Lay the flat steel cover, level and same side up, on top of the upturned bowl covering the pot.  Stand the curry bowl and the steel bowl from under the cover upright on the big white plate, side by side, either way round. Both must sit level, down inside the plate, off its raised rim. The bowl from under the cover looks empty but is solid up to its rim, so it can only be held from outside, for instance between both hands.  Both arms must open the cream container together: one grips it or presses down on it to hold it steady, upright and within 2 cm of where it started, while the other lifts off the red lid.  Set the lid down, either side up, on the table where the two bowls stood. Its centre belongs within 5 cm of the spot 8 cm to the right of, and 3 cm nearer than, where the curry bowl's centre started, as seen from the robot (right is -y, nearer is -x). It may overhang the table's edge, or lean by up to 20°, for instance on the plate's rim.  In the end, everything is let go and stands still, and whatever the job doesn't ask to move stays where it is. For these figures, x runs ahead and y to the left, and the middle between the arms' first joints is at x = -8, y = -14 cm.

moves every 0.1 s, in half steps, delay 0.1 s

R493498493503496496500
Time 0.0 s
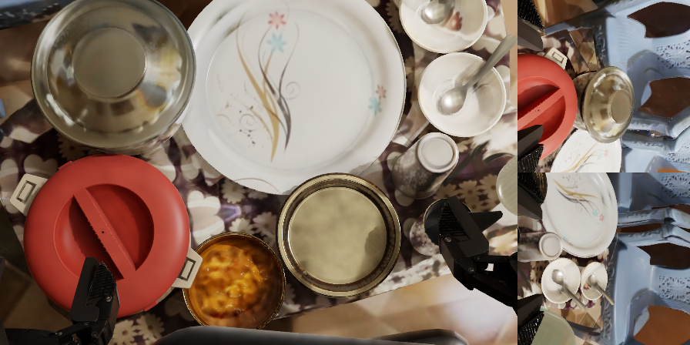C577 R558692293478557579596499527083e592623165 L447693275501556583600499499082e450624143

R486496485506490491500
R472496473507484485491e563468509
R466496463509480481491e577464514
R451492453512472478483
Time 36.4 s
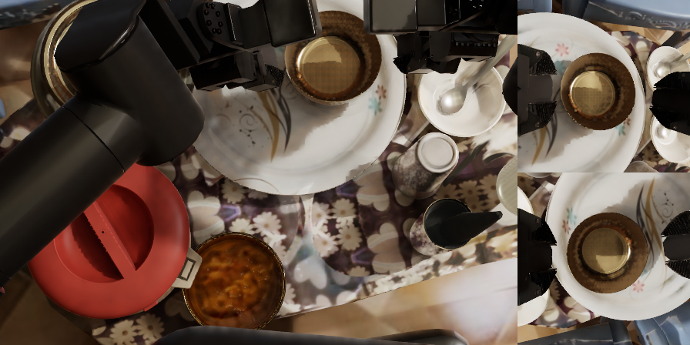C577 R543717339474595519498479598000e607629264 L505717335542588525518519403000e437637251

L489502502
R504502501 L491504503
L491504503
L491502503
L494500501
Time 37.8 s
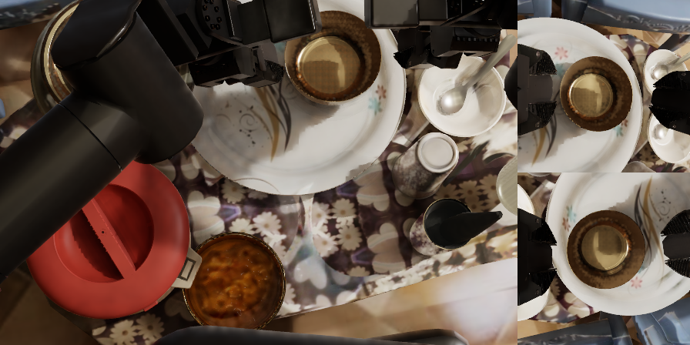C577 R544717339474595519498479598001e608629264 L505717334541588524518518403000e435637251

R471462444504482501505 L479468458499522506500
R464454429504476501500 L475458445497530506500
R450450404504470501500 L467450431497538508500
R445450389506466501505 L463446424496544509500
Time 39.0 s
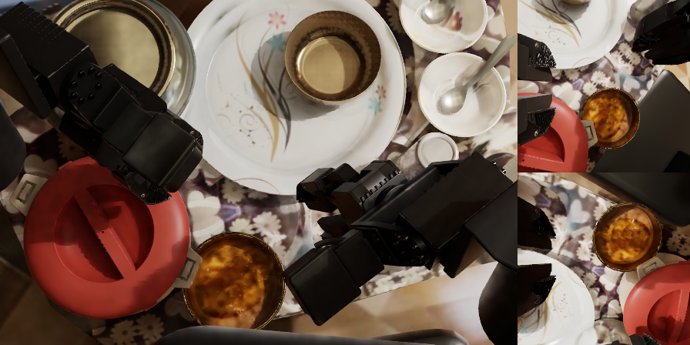C577 R513708279464592513442467574019e613631255 L474702291530593480432506427019e402619241

R459544387502470500505 L407512451497538508514
R474552406502472498500 L420510459497532508509e483492481
R491548437502480498500 L440508469497522506508e491498484
R496538455500486498500 L457508478497514504505
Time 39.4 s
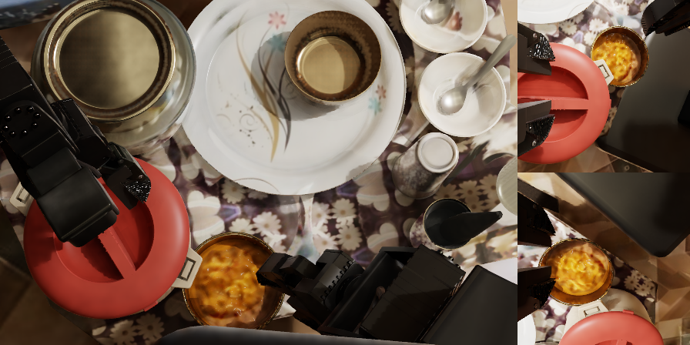C577 R506716261462592508429465562024e609635253 L459703282520594472416501445032e398616238

R500522480500492498500 L475504490499506504500
R497508491 L486504498
R500500498 L494502501
L494502501
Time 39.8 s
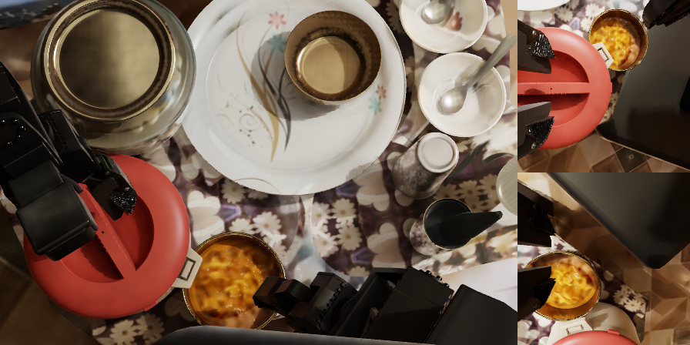C577 R506719258463593507427466559024e608636252 L457704280518594471415500448035e397615237

L494500501
L494500501
L498500502
hold
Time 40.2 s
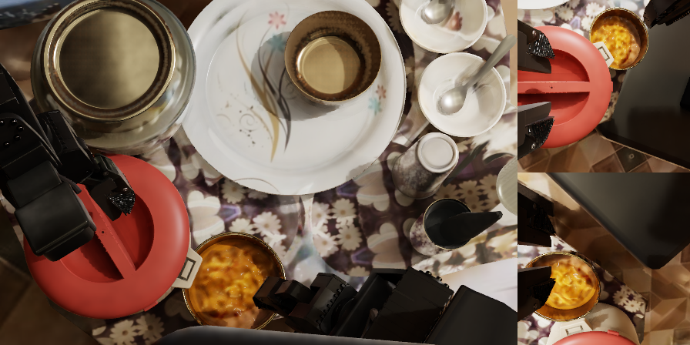C577 R506719258463593507427466559024e608637252 L456704280518594471415500448035e397615237

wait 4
R494516501
R487534502
R486548502
R486552502
R487544502
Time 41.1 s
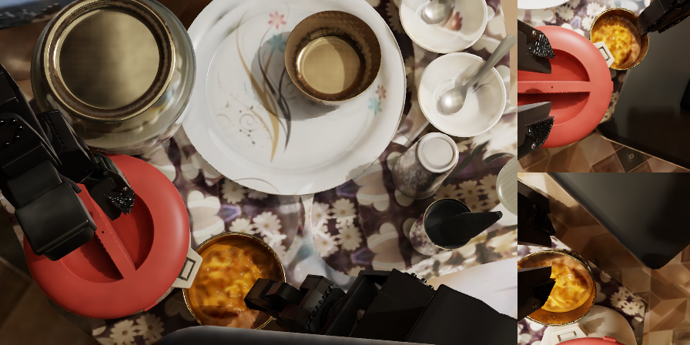C577 R503726258462592507427465559024e605639252 L456704280518594471415500448035e397615237

R494534501
R498518502500502500477
R500508500500502500477
R500504500500502500484
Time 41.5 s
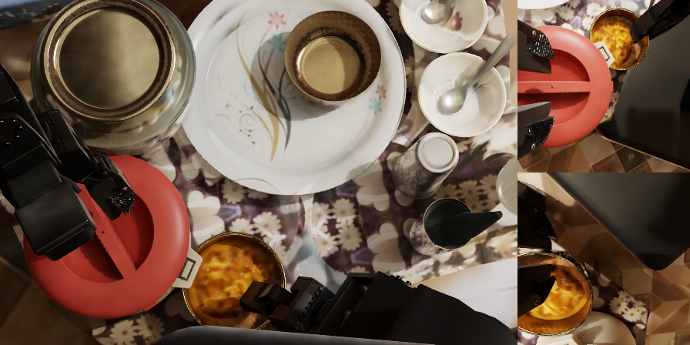C577 R502730259462592508427465559004e603641251 L456704280518594471415500448035e397615237

hold
R502504498
R502504498
R502504500
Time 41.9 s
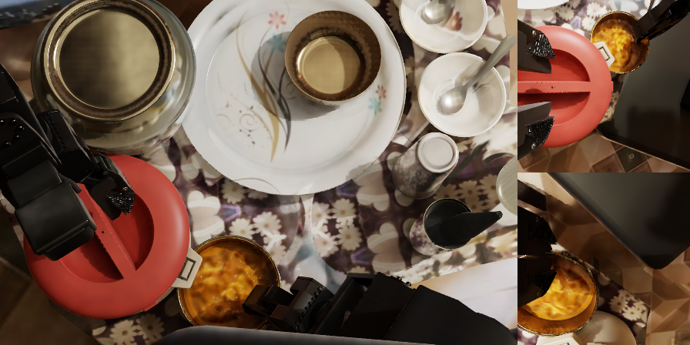C577 R501730259462592508427465559003e603641251 L456704280518594471415500448035e397615237

R507494507
R512486514
R517484529
R513484543
R519488556
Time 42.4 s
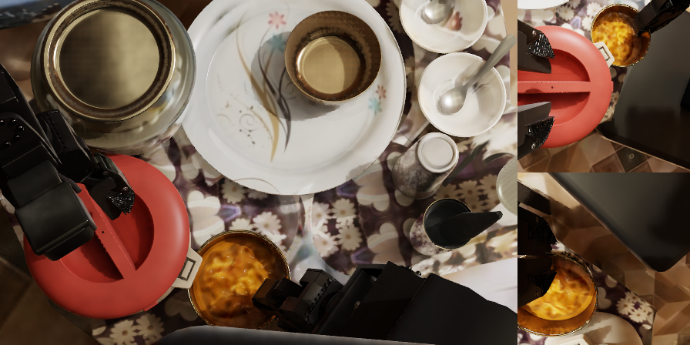C577 R505729261463593507427466560003e605638252 L456704280518594471415500448035e397615237

R522490561
R519474552
R513458541
R498448520
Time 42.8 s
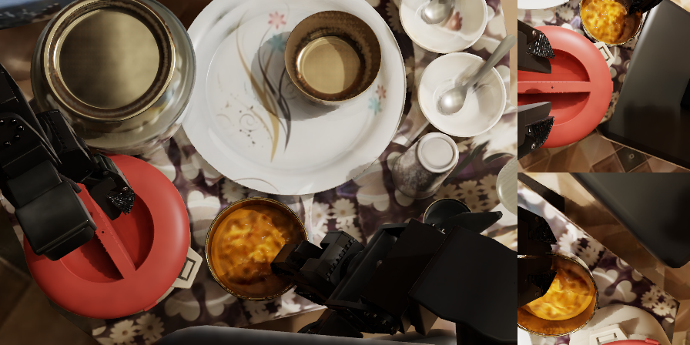C577 R510726270463593507427466560003e609634255 L456704280518594471415500448035e397615237

R492448509
R491466503
R493482505
R497494506
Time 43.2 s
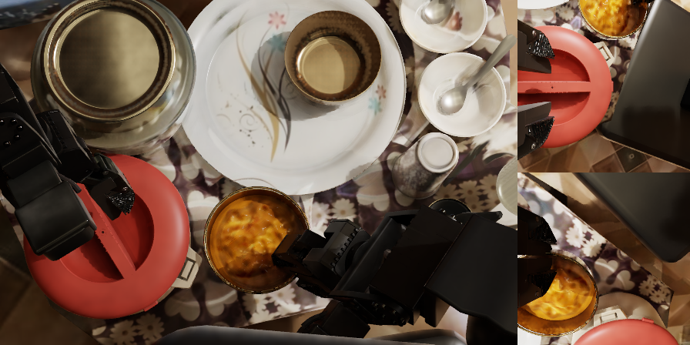C577 R510719271463592507427466560003e611632256 L456704280518594471415500448035e397615237

R497494506
R495494505
R495494505
R495494505
R495494505
R495494505
R495496503
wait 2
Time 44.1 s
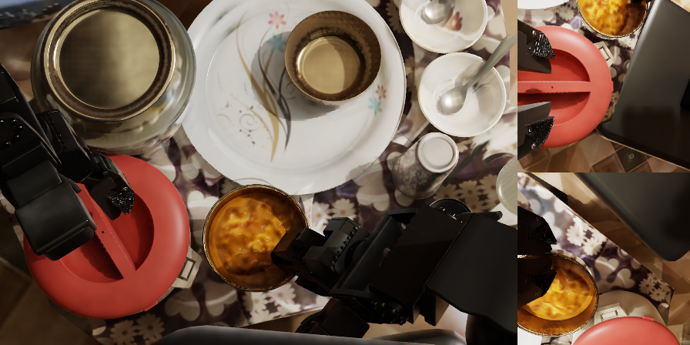C577 R509719272462592508427466560003e611632257 L456704280518594471415500448035e397615237

hold
R496498522500506500499
R491498541500514500499
R488500567500524500499
R488502577500530498498
R486502591500534498499
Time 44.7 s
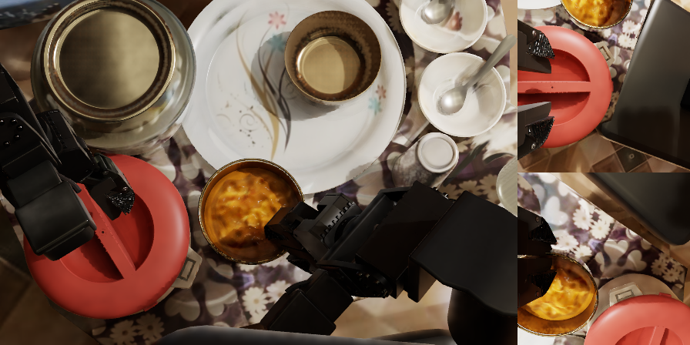C577 R507718283464592513437466570003e606634258 L456704280518594471415500448035e397615237

R483502597500538500499
R484502603502538500499
R484502601502538500499
R487508583500532498499
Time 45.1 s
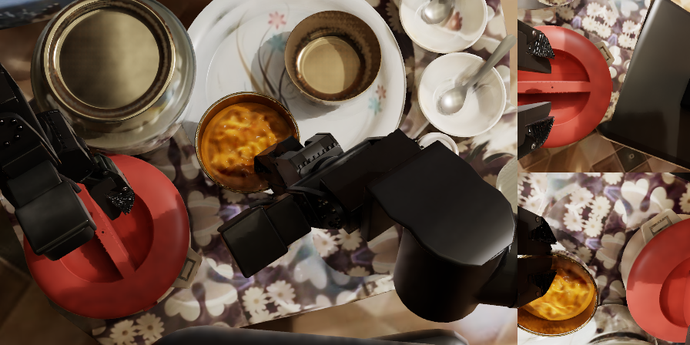C577 R503718299467592521454466582003e598638260 L456704280518594471415500448035e397615237

R490512567500528498499
R496520548500518500499
R498526536500512500499
R502536525500506498499
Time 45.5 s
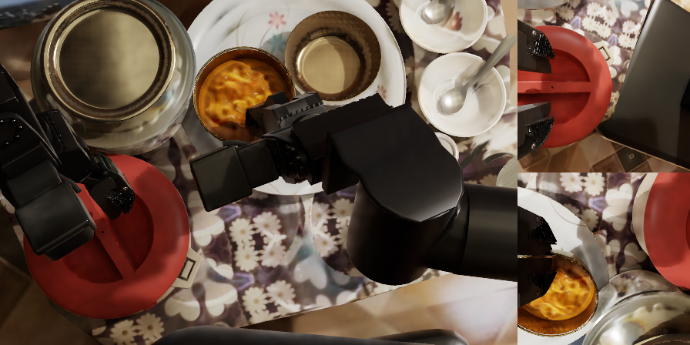C577 R501721312472592526469465589003e589641262 L456704280518594471415500448035e397615237

R501540516
R504538511
R505534509
R502520502498500500521
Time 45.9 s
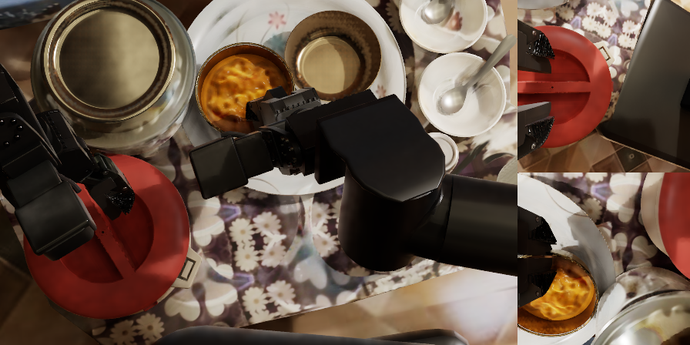C577 R500727314472592527470465589003e586642261 L456704280518594471415500448035e397615237

R502508500498500500521
R504504501500500500517
R504506499498500500507
R505506497
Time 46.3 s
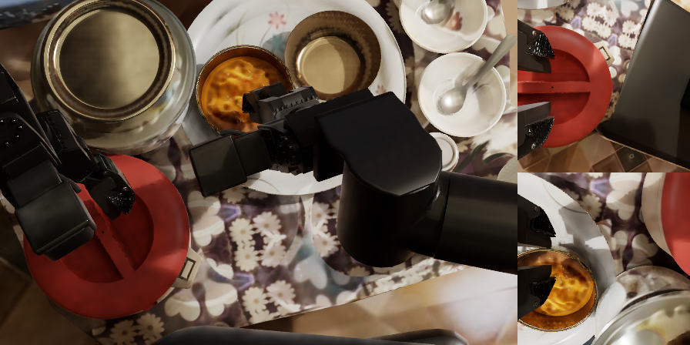C577 R499728315471592527469465588022e586643261 L456704280518594471415500448035e397615237

R507506497
R507506497
R507506497
R514484490
R519462485
R513448484
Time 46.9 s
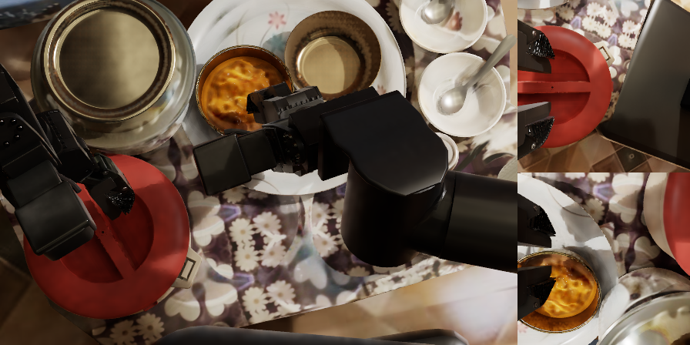C577 R502725314472593526470466589022e588642261 L456704280518594471415500448035e397615237

R509448481
R506470489
R499490494
R499502496
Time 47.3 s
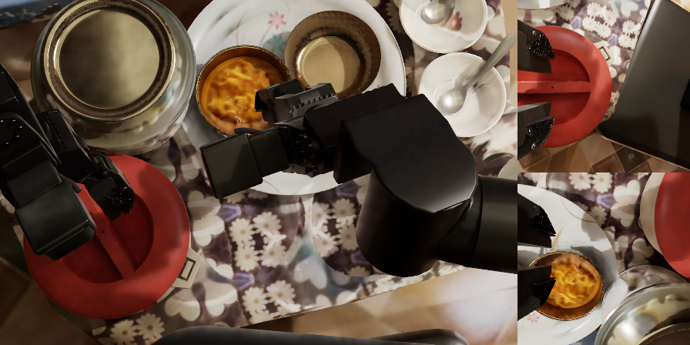C577 R503718312472592526470466589022e592640262 L456704280518594471415500448035e397615237

R499502496
R501502496
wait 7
R496498487497504504505
R492494474493510507505
R484490454485516516512
R476484441480520521510
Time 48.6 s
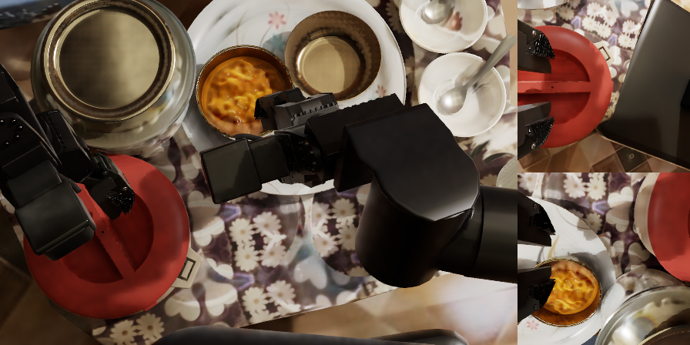C577 R502718307469592523477469592027e592642258 L456704280518594471415500448035e397615237

R472482426475524526518
R468478417473526528514
R471478414472528530521
R469478413472530530515
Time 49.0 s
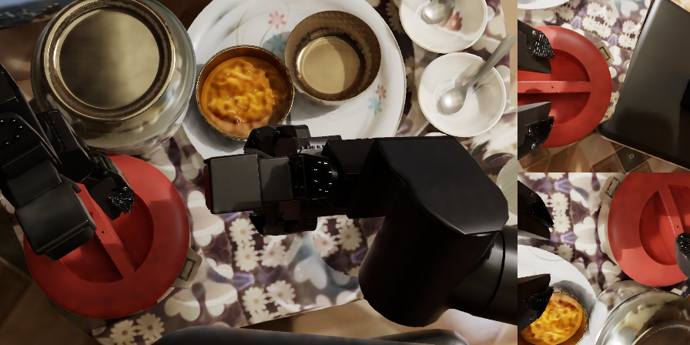C577 R497715293457589514495482598044e593647248 L456704280518594471415500448035e397615237

R468484417470530529521
R461488420470530529515
R464500439475526526511
R464508453478522522506
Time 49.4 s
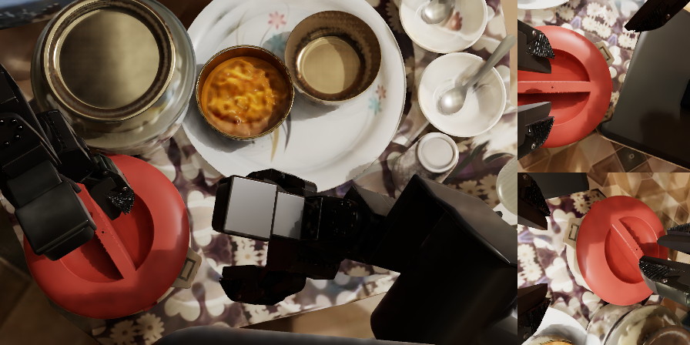C577 R488712274440580506518506598066e591652227 L456704280518594471415500448035e397615237

R474514475485518516500
R480516484488514510500
R491510494493506505500
R498506500
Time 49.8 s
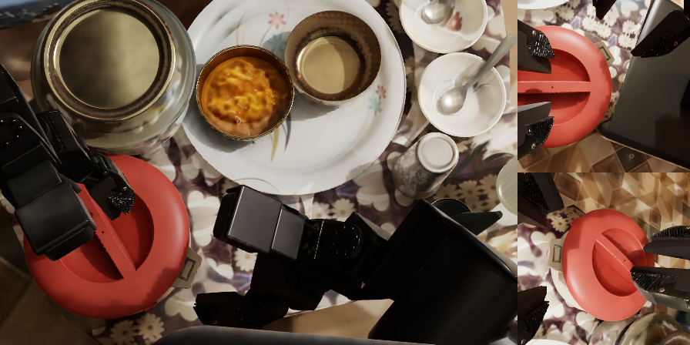C577 R484714270434575505526516595069e587653218 L456704280518594471415500448035e397615237

hold
hold
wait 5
R492512501 L500516500
R484524499 L502530500
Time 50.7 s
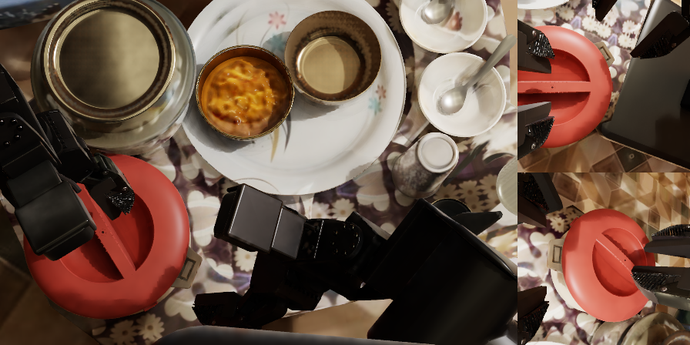C577 R484715271434575505526516595069e586653217 L456704281518594471415500447035e397616237

R476534496500502500500 L505542495
R475538494 L506546491498498498500
R479532492 L505538493
R487524496 L503530492
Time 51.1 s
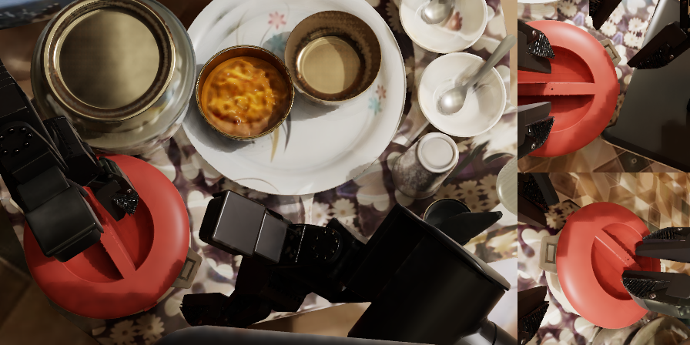C577 R480721270434575506527516595069e584654217 L456711281518594472416500446035e399618238

R490510498500500500460e502500514 L505516495498500500465
R496504499500500500460e506500513 L503506494498500500465
R500502500500500498460 L503502496500500500474
R500502498500500498460 L503502496500500500483
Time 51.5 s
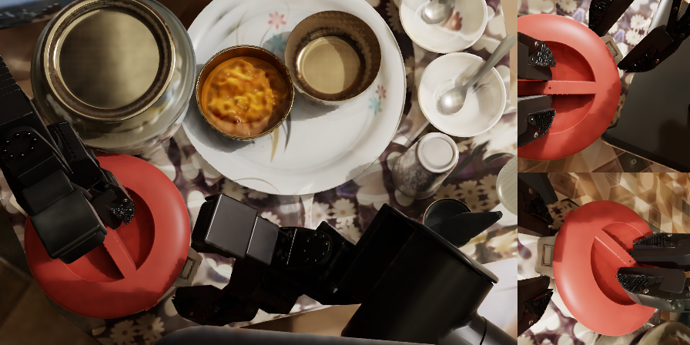C577 R478722270434575506527516595046e583654219 L456714281518594471416500446018e400619238

R500502498500500498460 L503502496500502500483
R500500498500500500460 L503502496498502500483
R500502498500500500460 L503502496
L503492494
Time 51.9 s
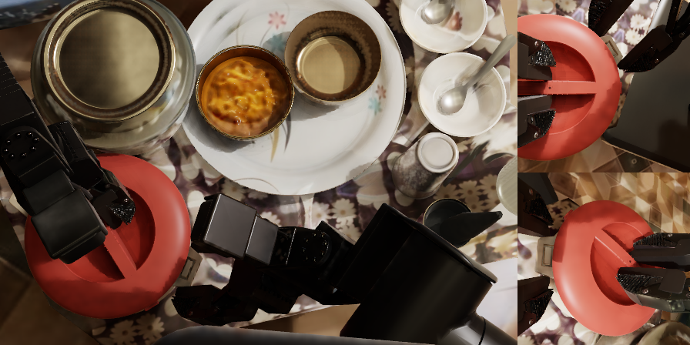C577 R478722270434575506527516595046e583654219 L456714281518594471415500447018e400619238

L503484492
L504474491
L505466493
Re508498512 L508452491
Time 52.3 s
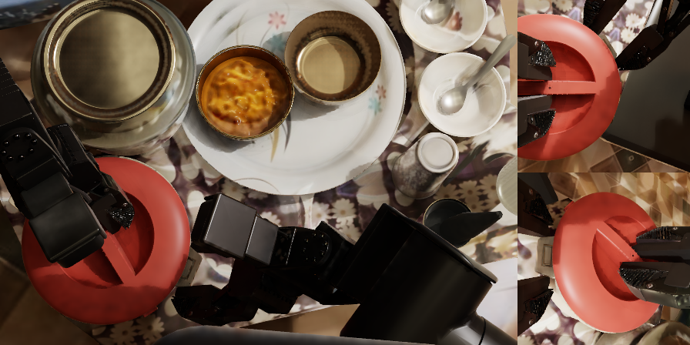C577 R478722270434575506527516595046e583654219 L456710279518594470415499447018e398617237

Re510498514 L508442487
L508444487
L508452489
L505474495
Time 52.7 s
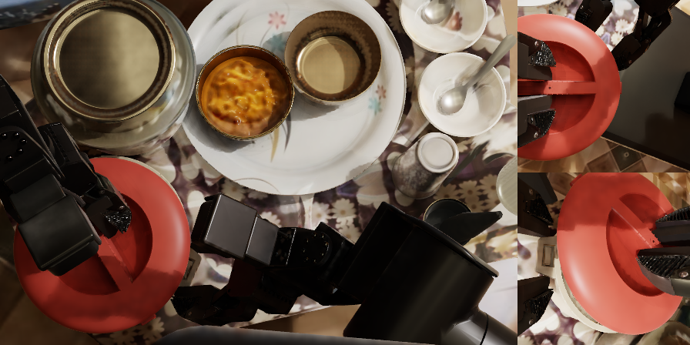C577 R478723270433574506527516595046e584654221 L457700276518594470415499447018e395614234

L504490501
hold
hold
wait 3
R502500500500500500520
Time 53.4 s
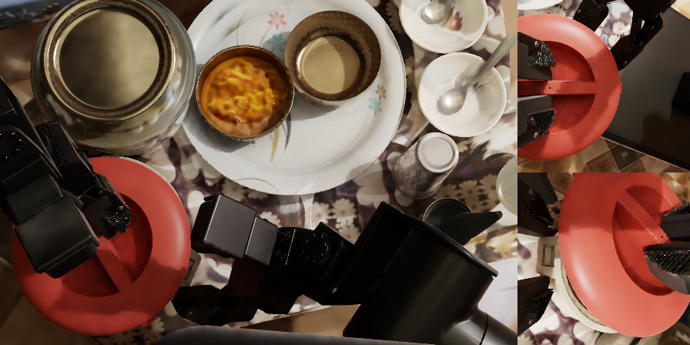C577 R478723270434575506527516595046e584654221 L458699276518594470415499447018e394613234

R502500500500500500520
R500500500500500500518
R496496501500500500509
R496496501
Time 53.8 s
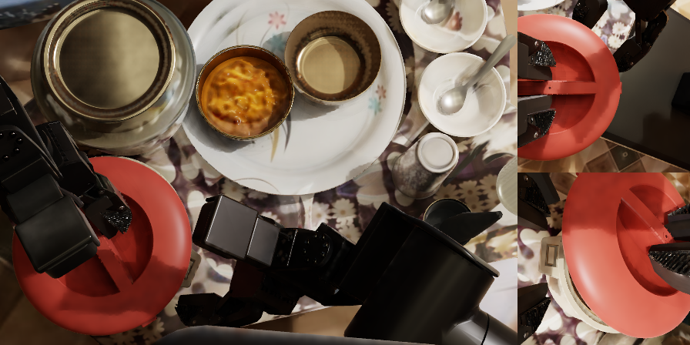C577 R479724269435576505527517595064e584654221 L458699276518594470415499447018e394613234

R493494503
R493492505
R493492505
R516472503 L502500498
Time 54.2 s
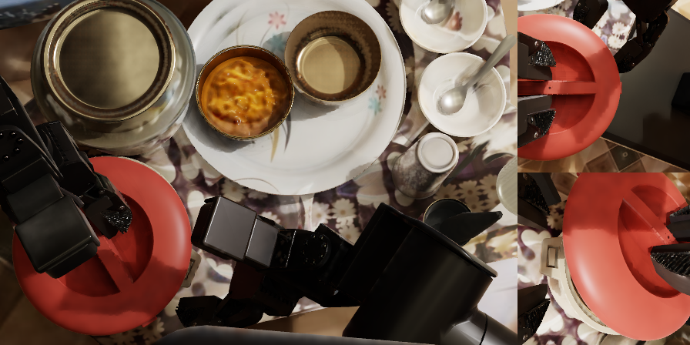C577 R479723269435576505527517595064e585654221 L458699276518594470415499447018e394613234

R536450500 L504500499500498500490
R566428506 L511502498
R582418508 L515504495500496500490
R604422520 L537508488500494500490
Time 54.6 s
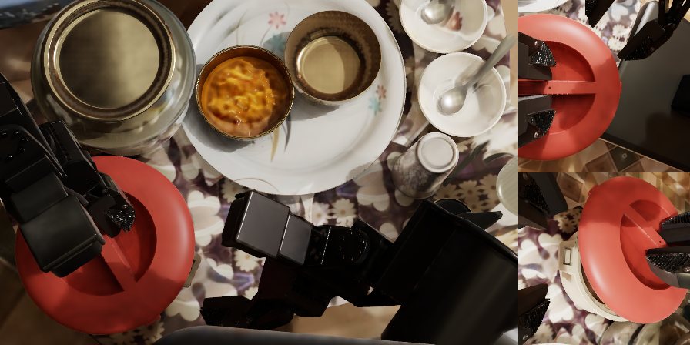C577 R491712269435576505527517595064e595650219 L460699276519594471416499445018e395614234

R615428528 L553512485500490500490
R622434534 L581514480500486498490
R620432535 L594516476500484500490
R606442531 L609518470498484500490
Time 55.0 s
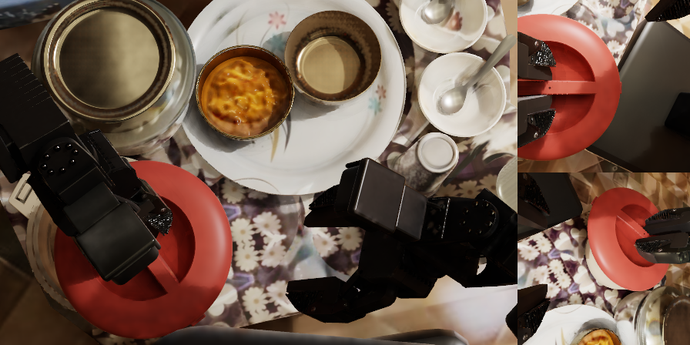C577 R515699274434575504526518595064e612641216 L474701274521594474423500437018e399619236

R594450529 L615520468498482498490
R570462520 L617520468498480498490
R552472517 L618520466498480498490e570568506
R523484508 L611532471500482498490e575568501
